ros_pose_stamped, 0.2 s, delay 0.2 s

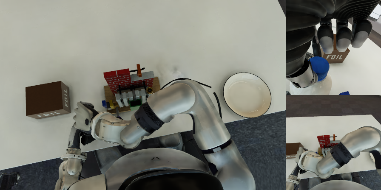R 181 172 144, 19 -7 -98, -31 -95 1, 28, tips -6 -71 137, -7 -112 137, 3 -76 82, 19 -75 79, 34 -83 75. L 182 177 65, 36 -76 -54, 93 35 13, 56, tips -14 64 135, -15 133 132, 1 81 78, 15 83 79, 31 83 74. Camera 83 26 718, 28 -2 -96, -8 -100 0
right_pose: {position: {x: 0.1814, y: 0.1719, z: 0.1437}, orientation: {x: 0.982, y: -0.158, z: 0.102, w: 0.021}}
right_gripper: {position: 0.0280}
right_thumb: {thumb_x: -0.0056, thumb_y: -0.0712, thumb_z: 0.1365}
right_index: {index_x: -0.0073, index_y: -0.1125, index_z: 0.1368}
right_middle: {middle_x: 0.0032, middle_y: -0.0755, middle_z: 0.0821}
right_ring: {ring_x: 0.0192, ring_y: -0.0753, ring_z: 0.0790}
right_little: {little_x: 0.0341, little_y: -0.0828, little_z: 0.0747}
left_pose: {position: {x: 0.1821, y: 0.1765, z: 0.0646}, orientation: {x: 0.525, y: 0.702, z: -0.227, w: 0.424}}
left_gripper: {position: 0.0557}
left_thumb: {thumb_x: -0.0143, thumb_y: 0.0642, thumb_z: 0.1352}
left_index: {index_x: -0.0148, index_y: 0.1330, index_z: 0.1317}
left_middle: {middle_x: 0.0014, middle_y: 0.0814, middle_z: 0.0778}
left_ring: {ring_x: 0.0150, ring_y: 0.0829, ring_z: 0.0791}
left_little: {little_x: 0.0310, little_y: 0.0825, little_z: 0.0739}

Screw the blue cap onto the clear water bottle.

right_pose: {position: {x: 0.1822, y: 0.1716, z: 0.1447}, orientation: {x: 0.982, y: -0.160, z: 0.102, w: 0.022}}
right_gripper: {position: 0.0177}
right_thumb: {thumb_x: -0.0058, thumb_y: -0.0706, thumb_z: 0.1367}
right_index: {index_x: -0.0073, index_y: -0.1127, index_z: 0.1368}
left_pose: {position: {x: 0.1791, y: 0.1752, z: 0.0647}, orientation: {x: 0.456, y: 0.750, z: -0.184, w: 0.443}}
left_gripper: {position: 0.0415}
left_thumb: {thumb_x: -0.0143, thumb_y: 0.0645, thumb_z: 0.1352}
